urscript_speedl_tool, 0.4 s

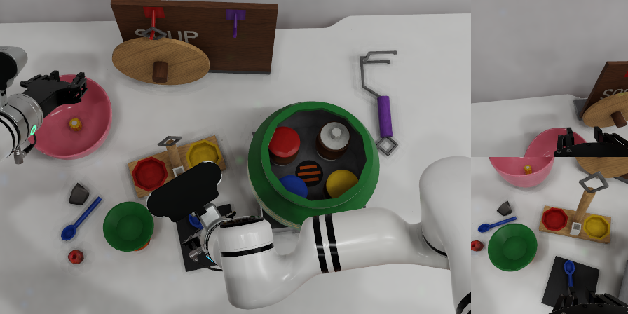R -43 954 194, -17 95 27, 84 0 54, 19. L -256 867 409, 17 71 68, 99 -11 -13, 37. Camera 1040, 0 95 31, 100 0 0

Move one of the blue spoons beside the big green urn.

speedl(in_tool([-0.005, 0.001, 0.025, -0.01, -0.06, 0.00]), a=5) # right
rq_move(178) # right
speedl(in_tool([0.000, 0.000, 0.000, 0.00, 0.00, 0.00]), a=5) # left
rq_move(101) # left
